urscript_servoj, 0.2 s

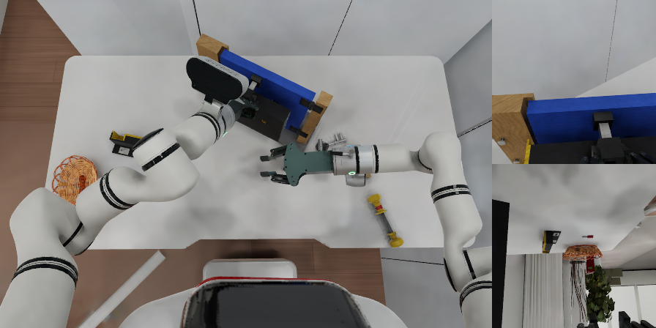R joints 24 101 -94 -58 -69 -84 259, 311 -37 227, 1 97 -26, -100 1 0, 28. L joints -48 -108 111 103 157 77 148, 463 8 249, 63 -35 -69, -49 -87 0, 24. Camera 147 19 872, 25 -1 -97, -2 -100 1
servoj([0.4233, 1.7707, -1.6351, -1.0152, -1.1965, -1.4682, 4.5145]) # right
rq_move(136) # right
servoj([-0.8374, -1.8780, 1.9411, 1.7927, 2.7355, 1.3415, 2.5842]) # left
rq_move(153) # left

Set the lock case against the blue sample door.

rq_move(138) # right
servoj([-0.8528, -1.8791, 1.9352, 1.7675, 2.7282, 1.3328, 2.5904]) # left
rq_move(255) # left
